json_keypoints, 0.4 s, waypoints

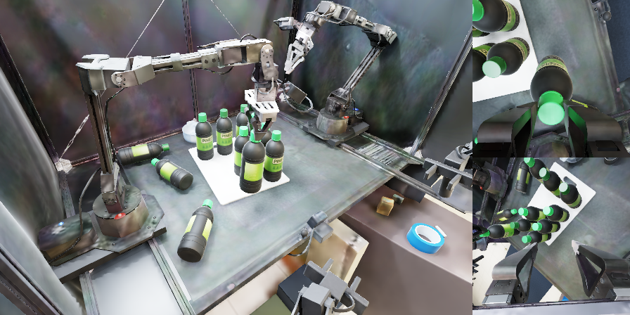R 46 -182 346, 9 57 -82, 52 -73 -44, 56. L -139 107 269, -1 4 -100, -92 38 3, 28. Camera -570 479 604, 66 -47 -59, -58 -82 0
{"right": {"points": [34.6, -249.9, 444.6, 26.0, -154.2, 363.2, 65.9, -209.6, 329.5]}, "left": {"points": [-137.4, 102.3, 389.1, -161.5, 116.5, 269.9, -116.8, 97.9, 268.5]}}

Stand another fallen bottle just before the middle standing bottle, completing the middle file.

{"right": {"points": [34.7, -249.9, 444.6, 26.2, -154.2, 363.2, 66.1, -209.6, 329.5]}, "left": {"points": [-32.5, 127.3, 382.9, -41.1, 140.0, 263.5, -28.1, 124.8, 262.6]}}
